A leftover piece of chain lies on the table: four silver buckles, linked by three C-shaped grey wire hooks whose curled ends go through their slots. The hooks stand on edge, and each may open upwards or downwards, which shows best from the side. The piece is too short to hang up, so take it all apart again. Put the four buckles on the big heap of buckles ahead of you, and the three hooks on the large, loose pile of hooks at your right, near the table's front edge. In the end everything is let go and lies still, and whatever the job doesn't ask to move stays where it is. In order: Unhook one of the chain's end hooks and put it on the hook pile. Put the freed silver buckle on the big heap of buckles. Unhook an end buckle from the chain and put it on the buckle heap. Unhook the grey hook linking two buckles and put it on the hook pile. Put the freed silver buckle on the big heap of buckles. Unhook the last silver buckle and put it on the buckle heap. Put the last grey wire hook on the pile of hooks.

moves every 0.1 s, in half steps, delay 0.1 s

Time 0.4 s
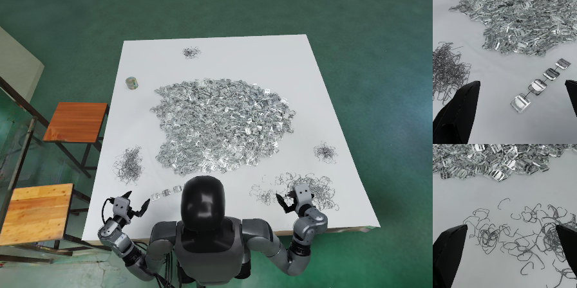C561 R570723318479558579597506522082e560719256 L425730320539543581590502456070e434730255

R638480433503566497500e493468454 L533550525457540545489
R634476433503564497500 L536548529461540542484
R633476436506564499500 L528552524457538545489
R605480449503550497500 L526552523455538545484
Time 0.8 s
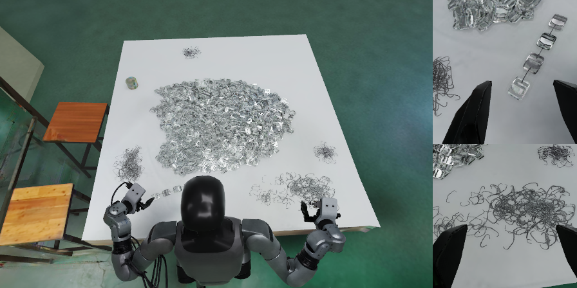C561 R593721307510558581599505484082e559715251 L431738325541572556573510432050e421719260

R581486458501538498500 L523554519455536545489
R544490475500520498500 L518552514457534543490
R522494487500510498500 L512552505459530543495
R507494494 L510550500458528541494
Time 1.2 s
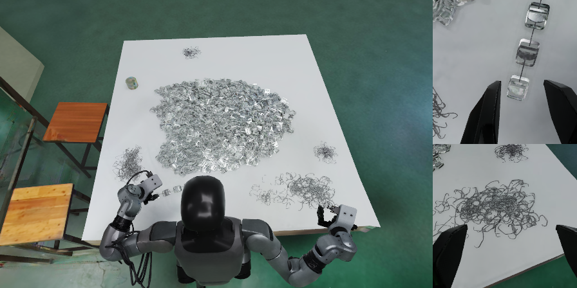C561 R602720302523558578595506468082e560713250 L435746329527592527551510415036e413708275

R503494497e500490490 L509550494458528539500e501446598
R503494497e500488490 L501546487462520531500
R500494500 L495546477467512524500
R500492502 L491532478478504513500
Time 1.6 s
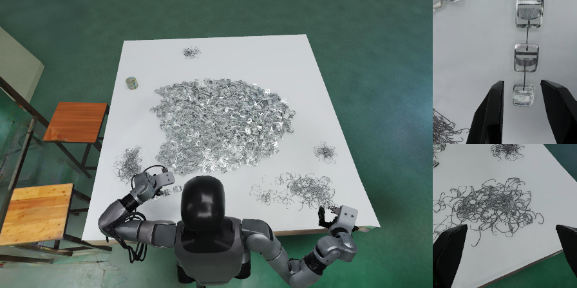C561 R603720302524558578594505467082e560713250 L438752329513599505535500406033e412701289

R500494500 L490512494492500508500
R500494500 L490500502
R500494500 L494494510
R500494500 L495492512
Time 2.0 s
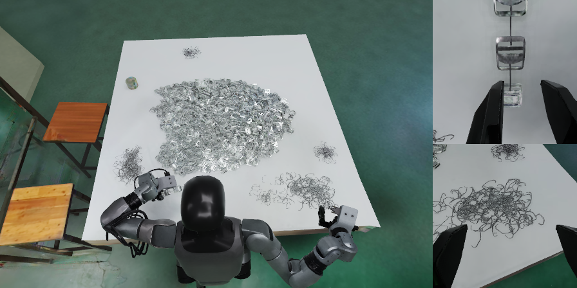C561 R603720302524558578594505467082e560713250 L438754326510599499534496406033e413702291

R500494500 L495492512506498501500
R500494500 L495492514506498501500
R500494500 L495490514507498503500
R500496500 L495490515507498503500
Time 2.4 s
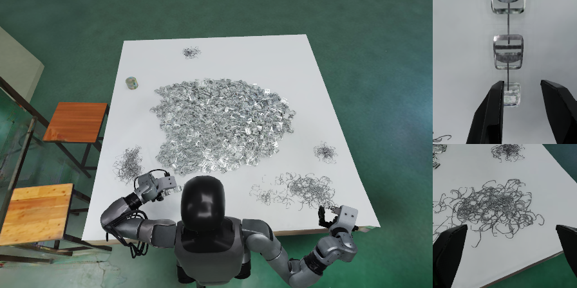C561 R603720302524558578594505467082e560712249 L438754326510599499534496406033e413702291

L495492512
L495492514
L495492514506500501500
L495492514506498501500
L490490521506498501500
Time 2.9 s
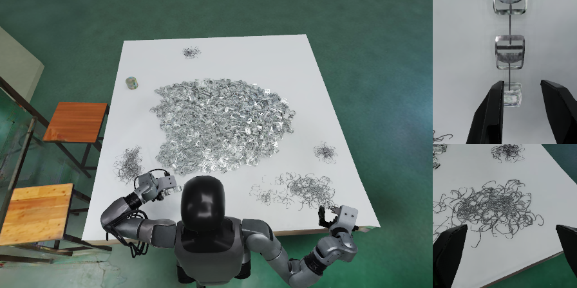C561 R603720302524558578594504467082e560712249 L438755326510599498534495406033e413702291

L486488530507498503500
L488498526507500503500
L492512518
L495512514
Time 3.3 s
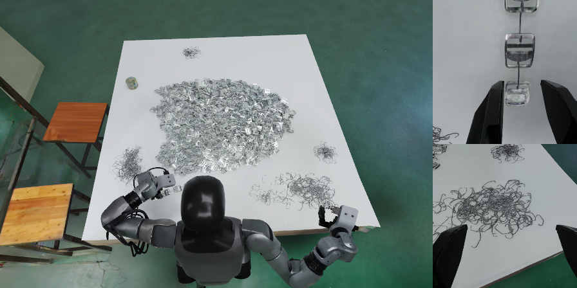C561 R603720302524558578594504467082e560712249 L437756328510600499534496406033e413702292

L495508515506500501500
L493500514506498501500
L495496514506498501500
L495492515507498503500
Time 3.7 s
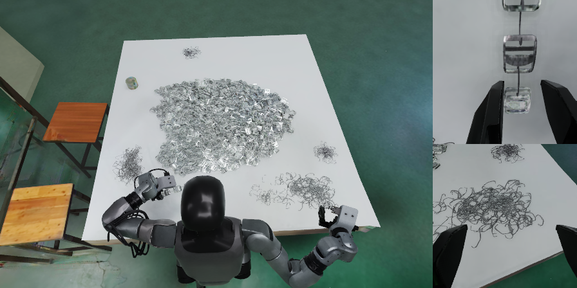C561 R603720302524558578594504467082e560712249 L436758328510599499535495406033e413703292

L497490515506500501500
L497490515506500501500
L495490514506500501500
L495490514507498503500
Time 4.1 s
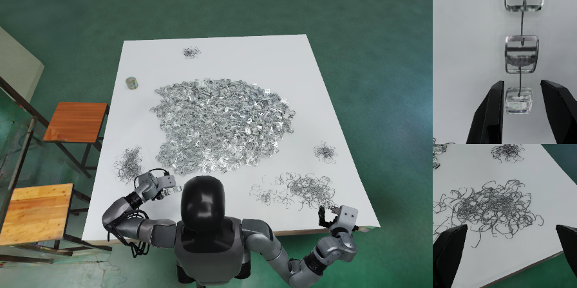C561 R603720302524558578594504467082e560712249 L437758328510599499535496406033e413704292

L495490514507498503500
L495490514507498503500
L495490514506500501500
L495490514
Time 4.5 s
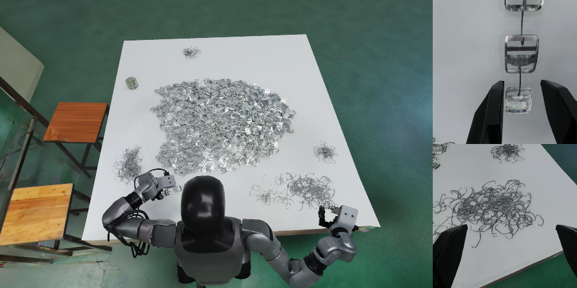C561 R603720302524558578594504467082e560712249 L436758328510599499535496406033e413704292

L495490514506500501500
L495490514507498503500
L495490514505498503500
L495490514505498503500
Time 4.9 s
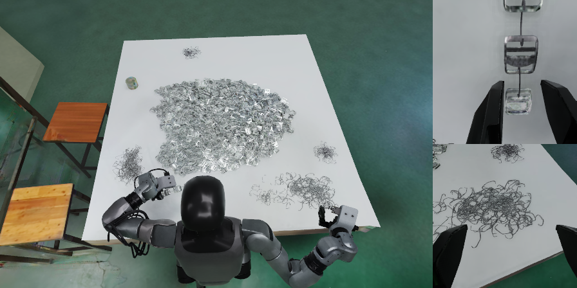C561 R603720302524558578594504467082e560712249 L437758328510599499535496406033e413704292

L495490514507500503500
L495492512506498501468
L495492514506498501468
L497488515506500501481
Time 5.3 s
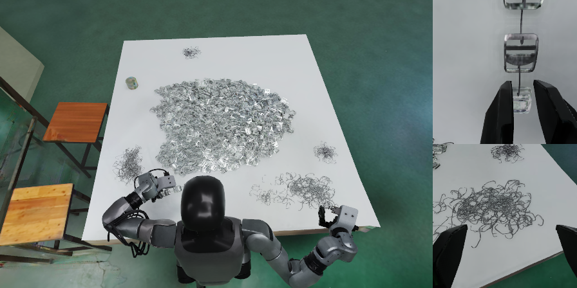C561 R603720302524558578594504467082e560712249 L436758328510600499535496406001e413704292

L497490513506500501500
L497490513506500501500
L497490513
L495486514508498498500
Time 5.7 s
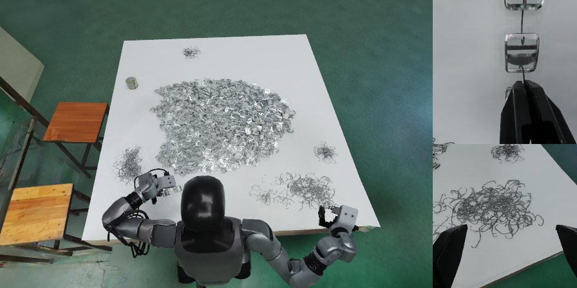C561 R603720302524558578594504467082e560712249 L436758328510600499535496406001e413703291

L495482514509498494500
L495478515516498480500
L496474519521500466500
L500472525528500454500
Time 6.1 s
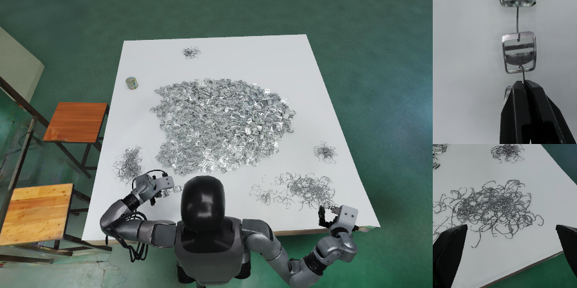C561 R603720302524558578594504467082e560712249 L436758327519598502534495406001e412702287

L503470530531498448500
L505468532532498445500
L506468534534498445500
L507472531531500456500
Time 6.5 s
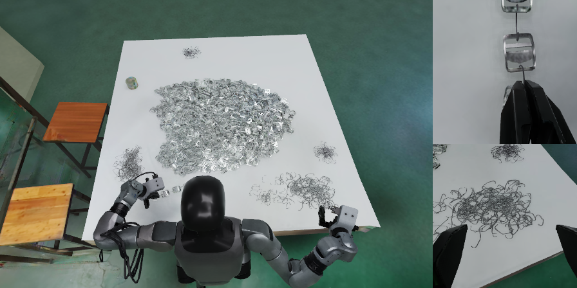C561 R603720302524558578594504467082e560712249 L436757327548587513536494407001e411702278

L507474529524500470500
L503478522515502484500
L504484518510500489500
L501488512507500496500
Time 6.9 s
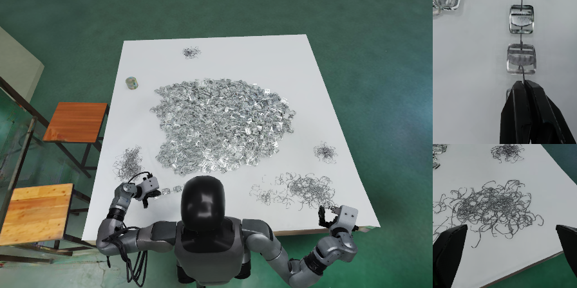C561 R603720302524558578594504467082e560712249 L437755329560578520535497406001e412706275

L500490510506500499500
L498490509
L498490511
L498490511
L498490511
L498490509
L498490509
L498490509
L498490511
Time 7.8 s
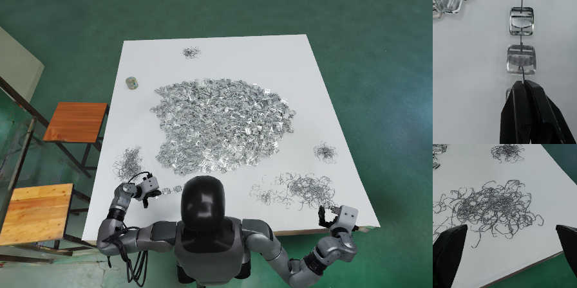C561 R603720302524558578594504467082e560712249 L437755329561577520535497406001e412706275

L498490511
L498490511
L498490511
L498490511
L498490509
L497492507
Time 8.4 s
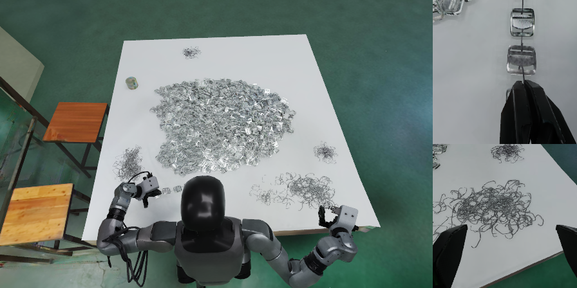C561 R603720302524558578594504467082e560712249 L437754330561577520535497406001e412707275

L497492507
L495490505505500497500
L493490504506498492500
L497490507504498493500
L504490509505498497500
L511490510
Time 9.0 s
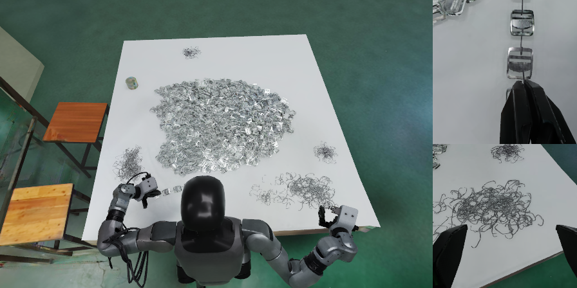C561 R603720302524558578594504467082e560712249 L437754330563575522535498407001e412707274

L512494507
L511494510
L506494509
L504494507
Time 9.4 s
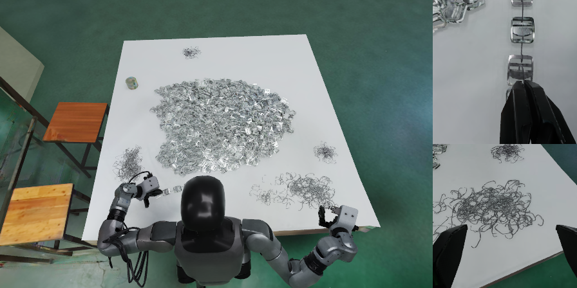C561 R603720302524558578594504467082e560712249 L439754330563574522535498407001e412707274

L501494506
L501494506
L499494506
L499494506
L499494504
L499494504
L499494504
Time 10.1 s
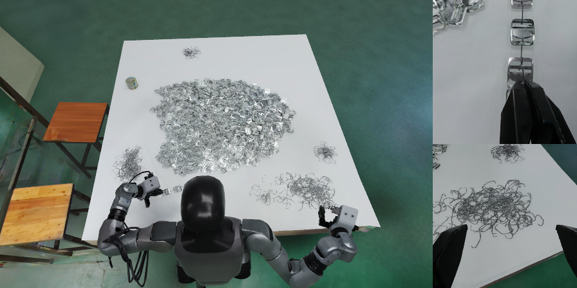C561 R603720302524558578594504467082e560712249 L439754330563575522535498407001e412707275

L499492506
L497492507
L497492507
L497494507
L497494507
L495494505498500509500
L493496504493500516500
L488500501483502533500
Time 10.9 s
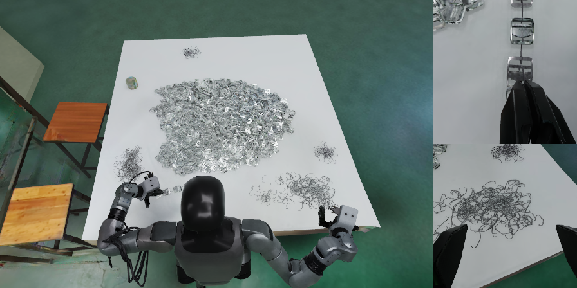C561 R603720302524558578594504467082e560712249 L439754330560577520535497406001e412706276

L483502498478502544500
L478506493472502554500
L476512485468500557500
L478514485467498559500
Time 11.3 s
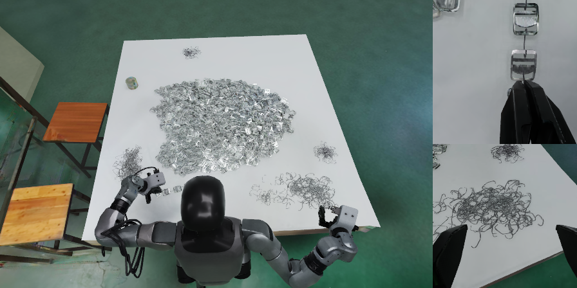C561 R603720302524558578594504467082e560712249 L438753332538592509533495406001e412701285

L481516480468498563500
L485516481470498565500
L483512481472498566500
L482508486472498566500
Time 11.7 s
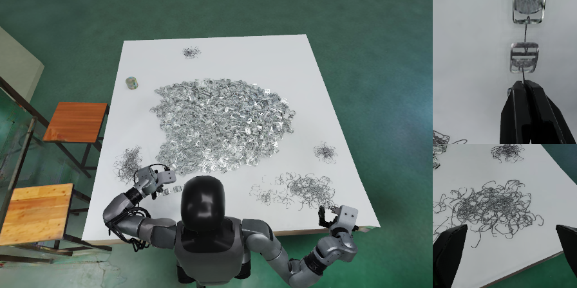C561 R603720302524558578594504467082e560712249 L438754331504600493532492406001e416701299

L481506488475498568500
L477504489478498563500
L473504488481498558500
L470502486485496542500
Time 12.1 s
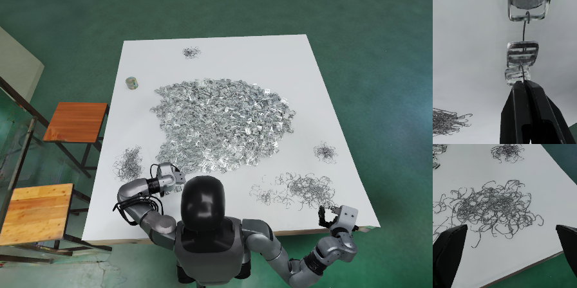C561 R603720302524558578594504467082e560712249 L437754330469593481531492405001e425699312

L473500488490496527500
L478498493498494517500
L490496500502498510500
L497494505504498507500
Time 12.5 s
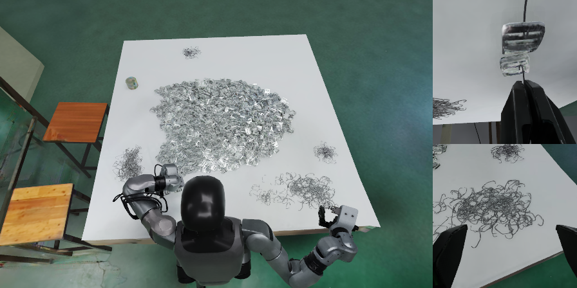C561 R603720302524558578594504467082e560712249 L433755328458587475533489406001e428698316

L499494506505498505500
L502494508507498503500
L502494508507498503500
L502486510511498495500
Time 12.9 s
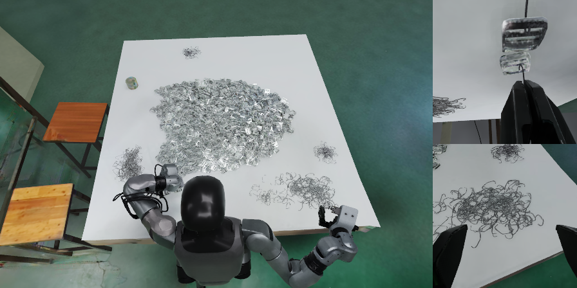C561 R603720302524558578594504467082e560712249 L433755328457587474533489406001e428697316

L501480506513498487500
L503464503520498471500
L507452504526500461500
L508454508524502463500
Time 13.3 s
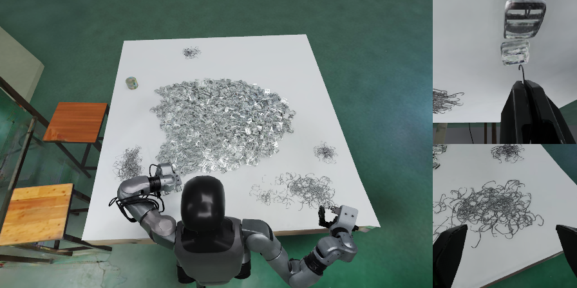C561 R603720302524558578594504467082e560712249 L431750327470593480537493408001e423695311

L515464511520504471500
L513480511510504483500
L506488509506504492500e496486493
L504494507e500488500
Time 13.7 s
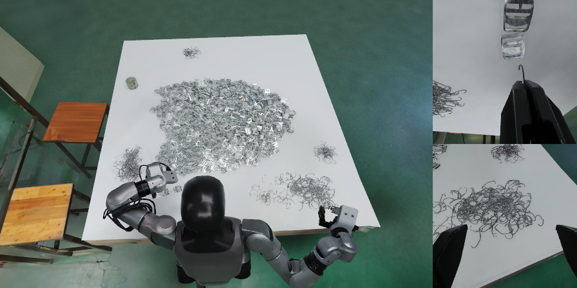C561 R603720302524558578594504467082e560712249 L433745329481598488535496407001e418693304

hold
hold
hold
hold
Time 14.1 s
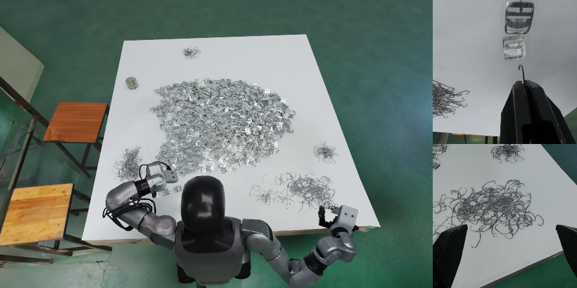C561 R603720302524558578594504467082e560712249 L433745328482598487535495406001e418692305

hold
L524498505506506492500
L547496507511512485500
L597492512520524471500
L633488516528532463500
L656484519533538455500
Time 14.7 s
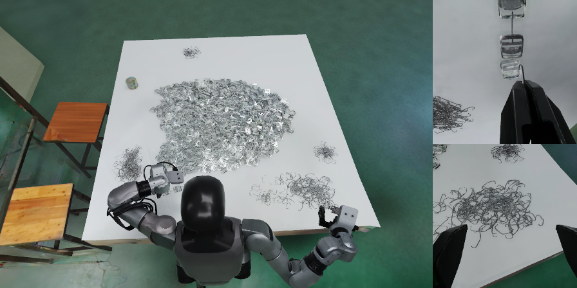C561 R603720302524558578594504467082e560712249 L447745329495600497521498402001e420695307

L658480518535538455500
L662480515533538455500e549506552
L663484505529538456500e557516550
L661488501526538455500
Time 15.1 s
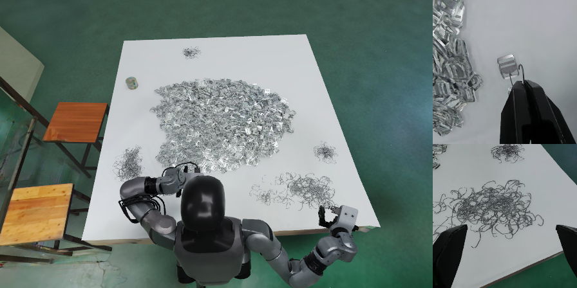C561 R603720302524558578594504467082e560712249 L475742333524596515498516401001e428700315

L655486513530538452500
L658482518532538451500
L659482522534538453500
L660486516534540453500
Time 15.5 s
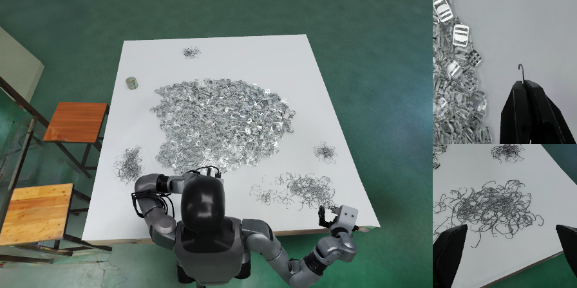C561 R603720302524558578594504467082e560712249 L503740334555581521482535408001e438706321

L659490512534540453500
L659498502525536465500
L659504495516530480500
L653512489509526494500
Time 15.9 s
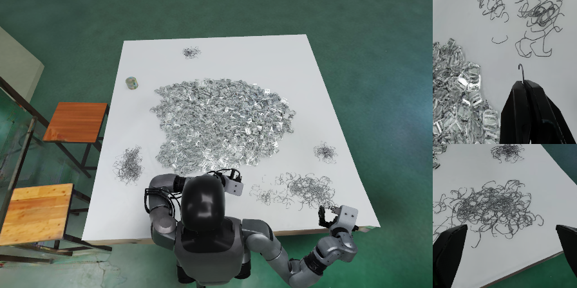C561 R603720302524558578594504467082e560712249 L531740333575564516473552419001e453710322

L647518486504522499500
L640526485502520501500
L638530482502520501500
L593538493504512501500e595508449
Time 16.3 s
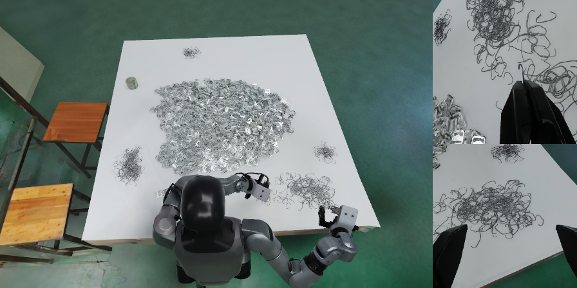C561 R603720302524558578594504467082e560712249 L558743328578563505462553425001e474711320

L550546505e559516455
L517540512
L516524500
L510514498
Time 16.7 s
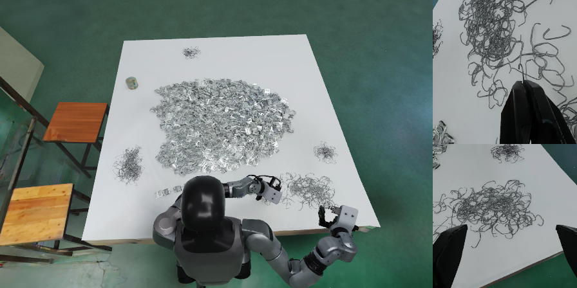C561 R603720302524558578594504467082e560712249 L564750329577563506461554425001e484712314

L506506492
L504500493
L504500489
L504498491
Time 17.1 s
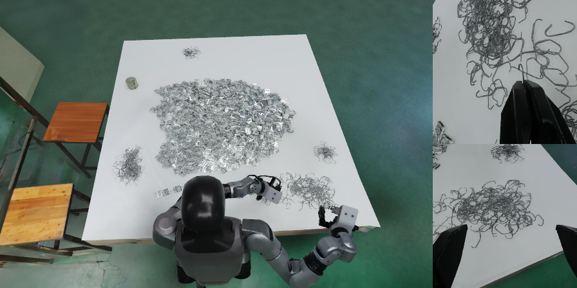C561 R603720302524558578594504467082e560712249 L564751329577563506461554426001e485712313

L504498491
L504498491
L504498491
L504498491
L504498491
L504498493
L503500493
L503500493
L503500493
L503498493
L503500495
L503500495
L503500495
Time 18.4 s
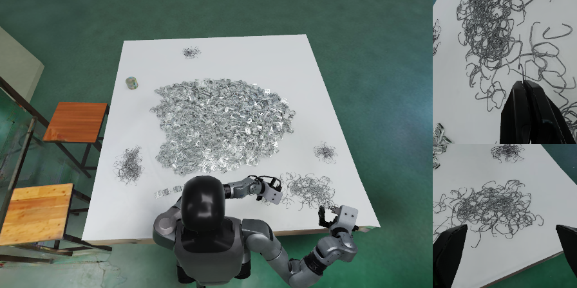C561 R603720302524558578594504467082e560712249 L564751329577563506461554426001e485712313

L503498493
L503498493
L503498493500502500518
L503500495500502500518
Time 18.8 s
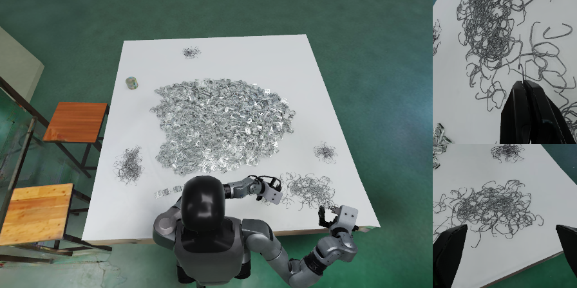C561 R603720302524558578594504467082e560712249 L564751329577563506461555426005e485712313

L503500495500502500513
L503500495
L503500495
L503500495
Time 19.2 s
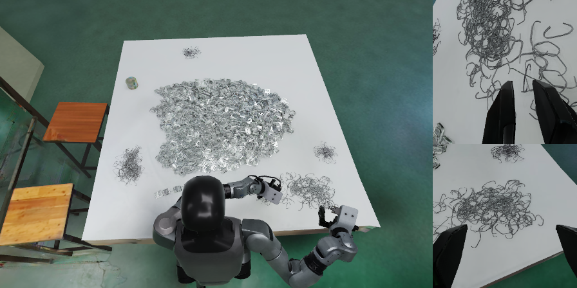C561 R603720302524558578594504467082e560712249 L564751329577563506461555426018e485712313

L503498493
L490482494
L477464497
L436452507498496499500
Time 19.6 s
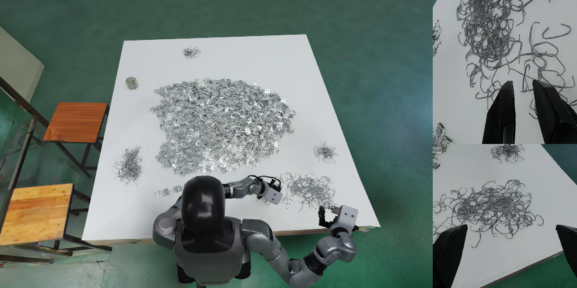C561 R603720302524558578594504467082e560712249 L562749331577564507461555427018e480712315

L405450508498490499500
L381456510498484499500
L378460504497484497500
L372466507499480496500
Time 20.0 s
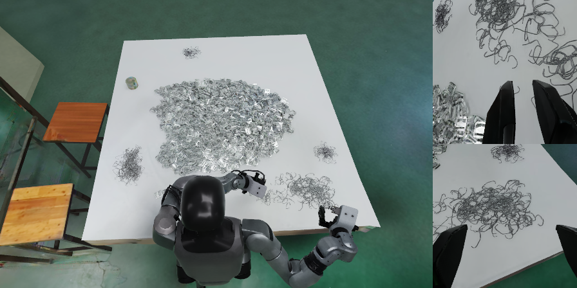C561 R603720302524558578594504467082e560712249 L542743335575565514468554422018e463713322

L372468506499480496500e384516486
L372476497492476502500e396514475
L369480500485470508500
L366488497478466513507
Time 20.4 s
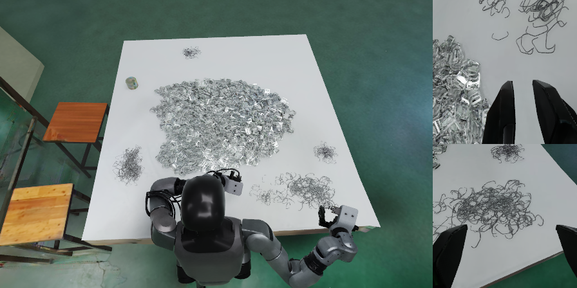C561 R603720302524558578594504467082e560712249 L517741337570567523480550415018e443714319

L363500487473466515507
L362504483473464515508
L361506484473464515505
L363506485473464515506
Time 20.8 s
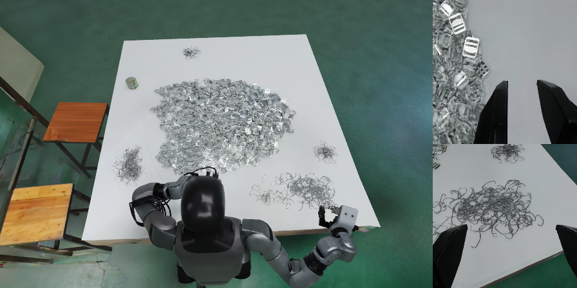C561 R603720302524558578594504467082e560712249 L492743334557578524496532405028e428712310

L363506487473464517500
L365504486473466515506
L368504488475466514500
L366506490474464512506
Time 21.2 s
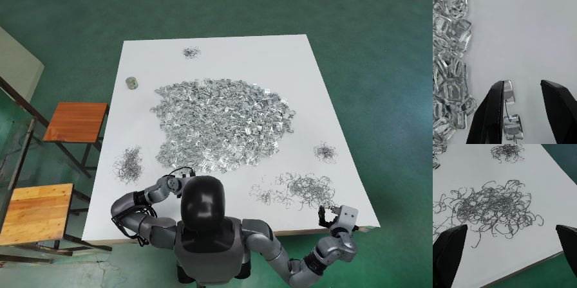C561 R603720302524558578594504468082e560712249 L466746331541589521515516402035e416704297

L368504496476464512500
L366504497477464514506
L367502501478464513500
L402514504486474510500
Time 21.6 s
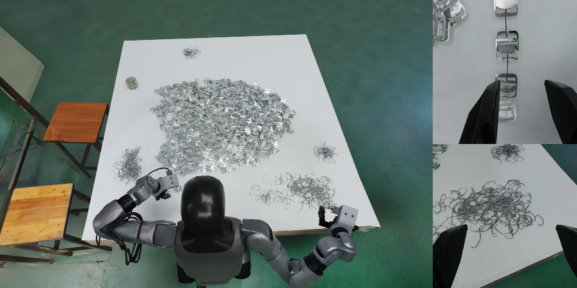C561 R603720302524558578594504468082e560712249 L441749328527596512536501407042e411693286

L434528507493482506500
L469532507499492502500
L477528499497494503500
L490516500
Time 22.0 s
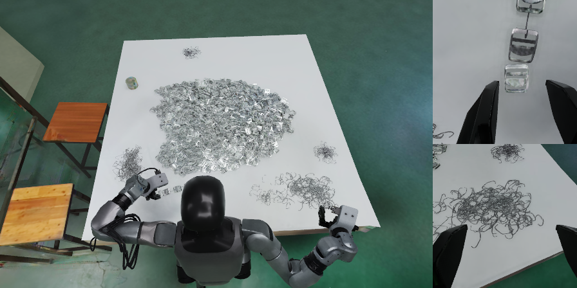C561 R603720302524558578594504468082e560712249 L435754329526596510543498410042e411691284

L492506500
L492502502
L492500500
L492500500
